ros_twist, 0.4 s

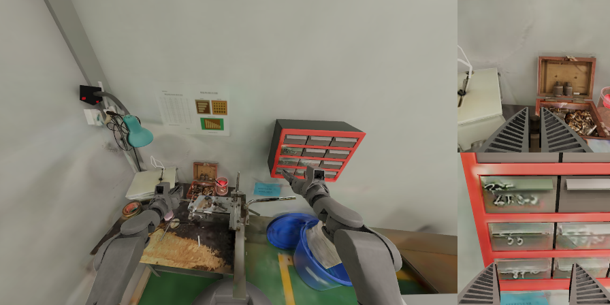R 550 -309 319, 94 -13 -31, -13 -99 0, 99. L 552 299 197, 90 -1 -43, -2 -100 0, 14. Base. Camera 58 27 757, 84 0 -54, 0 -100 1

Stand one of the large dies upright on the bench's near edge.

right_twist: {linear: {x: 0.000, y: 0.000, z: 0.000}, angular: {x: 0.00, y: 0.00, z: 0.00}}
right_gripper: {position: 0.099}
left_twist: {linear: {x: -0.236, y: 0.050, z: -0.041}, angular: {x: 0.01, y: -0.27, z: 0.10}}
left_gripper: {position: 0.000}
cmd_vel: {linear: {x: 0.000, y: 0.000}, angular: {z: 0.000}}
